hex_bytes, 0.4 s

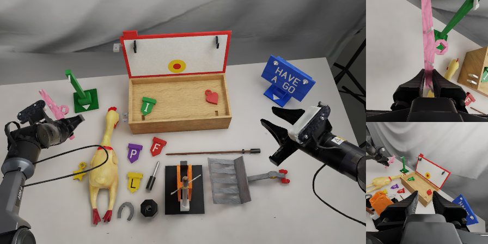R 196 561 277, -60 40 69, 69 -17 70, 31. L -350 771 342, -4 86 51, 86 -23 46, 17. Camera 899, 0 90 43, 100 0 0

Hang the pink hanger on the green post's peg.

800800800800800800AC9967973744682A645C7FFF
